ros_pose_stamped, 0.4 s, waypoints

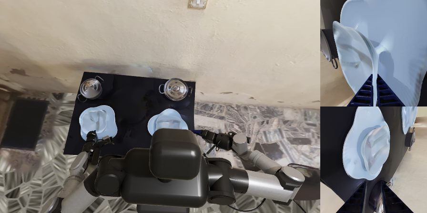R 240 -182 127, 26 79 -56, 18 53 83, 26. L 224 464 57, 72 15 -68, -67 -14 -73, 8. Camera 35 13 1234, 31 2 -95, 5 -100 -1
right_pose: {position: {x: 0.2397, y: -0.1821, z: 0.1274}, orientation: {x: 0.141, y: 0.872, z: 0.463, w: 0.074}}
right_gripper: {position: 0.0258}
left_pose: {position: {x: 0.2240, y: 0.4638, z: 0.0573}, orientation: {x: -0.711, y: 0.579, z: -0.251, w: 0.310}}
left_gripper: {position: 0.0077}

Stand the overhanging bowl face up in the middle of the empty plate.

right_pose: {position: {x: 0.2399, y: -0.1819, z: 0.1276}, orientation: {x: 0.141, y: 0.872, z: 0.463, w: 0.074}}
right_gripper: {position: 0.0263}
left_pose: {position: {x: 0.2241, y: 0.4615, z: 0.0459}, orientation: {x: -0.712, y: 0.579, z: -0.251, w: 0.309}}
left_gripper: {position: 0.0000}
